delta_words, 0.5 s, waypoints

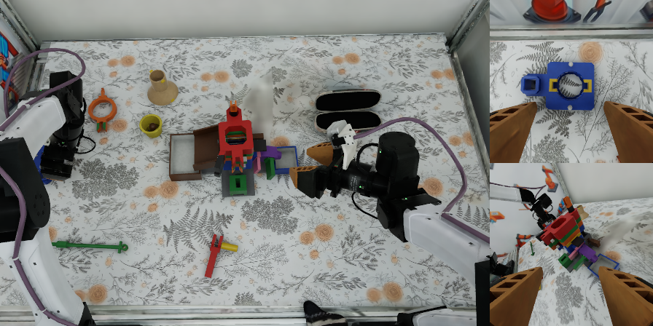R 111 705 323, -85 32 42, 53 44 73, 75. L -446 823 402, -49 87 -1, 0 1 100, 89. Camera 845, -1 91 42, 100 1 0

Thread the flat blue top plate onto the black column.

R right 0 tipaway 0 close 1 L left 1 down 8 cw 1 open 1
